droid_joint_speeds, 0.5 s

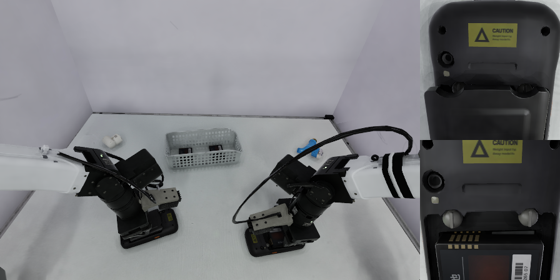R joints 45 92 49 -39 -5 -55, 191 -191 33, 2 16 -99, 98 17 5, 50. L joints -48 93 53 -39 -1 20, 206 179 42, 13 -12 -98, -92 -38 -8, 57. Camera -86 4 589, 76 0 -65, 2 -100 2

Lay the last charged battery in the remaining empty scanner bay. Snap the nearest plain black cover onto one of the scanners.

[0.00, 0.01, -0.04, 0.02, 0.00, 0.01, 0.59, -0.01, -0.01, -0.03, 0.02, 0.00, -0.02, 0.51]
